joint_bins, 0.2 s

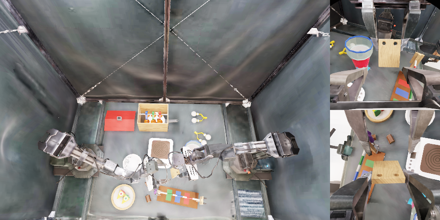R joints 7 -15 18 14 50 -8, -84 -67 265, -24 56 -80, 97 19 -16, 44. L joints -21 -3 24 74 28 -97, -91 -19 241, 13 -89 -44, -96 -22 16, 68. Camera -226 7 1233, 43 -1 -90, 2 -100 2

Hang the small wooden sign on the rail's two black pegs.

141 120 128 111 142 154 112 122 121 134 134 137 129 255
